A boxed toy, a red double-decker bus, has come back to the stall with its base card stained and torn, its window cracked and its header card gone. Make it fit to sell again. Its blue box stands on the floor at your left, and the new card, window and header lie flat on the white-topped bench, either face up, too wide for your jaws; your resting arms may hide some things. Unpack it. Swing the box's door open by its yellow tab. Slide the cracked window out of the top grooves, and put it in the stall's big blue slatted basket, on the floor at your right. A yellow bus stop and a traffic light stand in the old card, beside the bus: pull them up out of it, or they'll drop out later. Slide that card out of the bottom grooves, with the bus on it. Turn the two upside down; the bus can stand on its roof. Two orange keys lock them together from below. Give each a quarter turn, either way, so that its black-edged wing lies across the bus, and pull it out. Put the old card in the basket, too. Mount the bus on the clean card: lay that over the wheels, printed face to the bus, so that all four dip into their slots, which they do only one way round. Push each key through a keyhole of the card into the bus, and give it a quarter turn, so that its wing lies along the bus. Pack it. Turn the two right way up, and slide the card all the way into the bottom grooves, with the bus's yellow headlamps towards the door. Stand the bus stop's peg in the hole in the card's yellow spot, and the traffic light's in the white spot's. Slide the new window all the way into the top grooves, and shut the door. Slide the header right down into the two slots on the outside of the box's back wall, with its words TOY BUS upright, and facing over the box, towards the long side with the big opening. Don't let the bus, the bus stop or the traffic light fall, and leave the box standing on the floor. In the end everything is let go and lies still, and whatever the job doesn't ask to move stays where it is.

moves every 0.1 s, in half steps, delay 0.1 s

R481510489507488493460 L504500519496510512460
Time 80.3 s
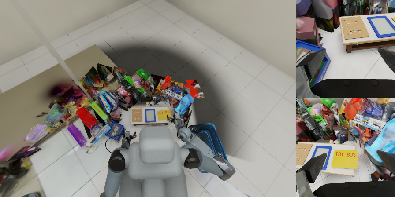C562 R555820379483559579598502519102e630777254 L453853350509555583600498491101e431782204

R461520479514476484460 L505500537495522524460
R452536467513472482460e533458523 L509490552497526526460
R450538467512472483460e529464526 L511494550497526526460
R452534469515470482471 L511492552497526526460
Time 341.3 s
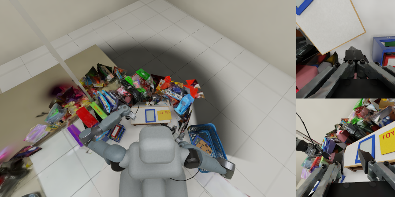C562 R530843361439518577561573531030e631776256 L454857383506599516453517414000e388769308

R493526495491500519500 L547500539507504495500
R491536493489500521500 L563500545507506493500e529504542
R497526496492502511500 L534500529e516492532
R496524497492502511500 L532502529502504498500
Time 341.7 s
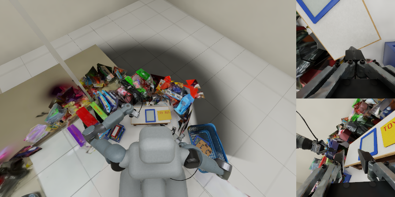C562 R528848360437515576551582526030e628781255 L464857390510598520451522416000e392771314

R492528497491500519500 L547506539504504497500
R490536497489500521500 L563506545507506493500
R496526497492500511500 L534504529504504497500
R496524499494500511500 L530508528504502499500
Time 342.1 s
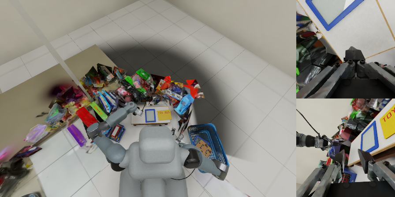C562 R526853359435512575540589520030e623786254 L473858397514596523449527418000e398773319

R492530499491500519500 L547512539505504495500
R490540499487500520500 L561514543505506493500
R496528499492500511500 L532508529
R498526502492500511500 L533512527504502499500
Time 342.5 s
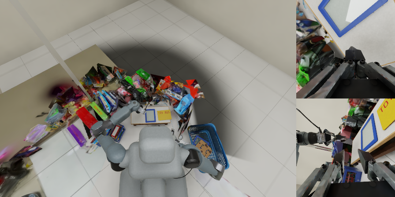C562 R525858359434508575529595515030e619791254 L483860404518595525447531421000e405776323

R492532501489498519500 L545516538506504497500
R490540501489498521500 L559520540507506495500
R496530501492500511500 L530512528
R498530502492500511500 L529516526502502498500
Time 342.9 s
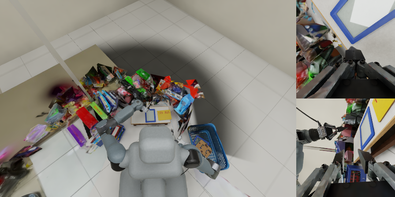C562 R523864359433505574517598508030e614795256 L492864410521593529446536424000e412778327

R492532501490498517500 L543520538504504497500
R492538501490498517500 L551522537507506495500
R497528504492500511500 L531516526504502497500
R499532506495500507500 L512524514
